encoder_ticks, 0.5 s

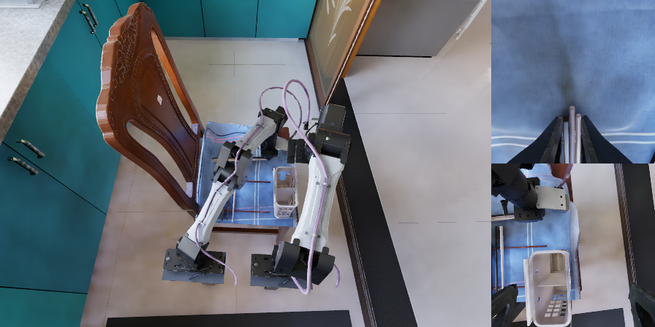R joints -13 75 90 -77 -6 -11, 282 -201 311, 46 -1 -89, -3 -100 0, 90. L joints -29 152 138 -76 2 58, 440 -98 36, -2 -4 -100, -100 -5 2, 14. Camera -140 -36 970, 50 3 -87, 6 -100 0
1896,2904,3072,1167,1985,1928,90,1722,3776,3623,1178,2075,2712,14

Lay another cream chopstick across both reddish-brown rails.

1896,2904,3072,1167,1985,1928,90,1722,3774,3630,1178,2075,2710,14
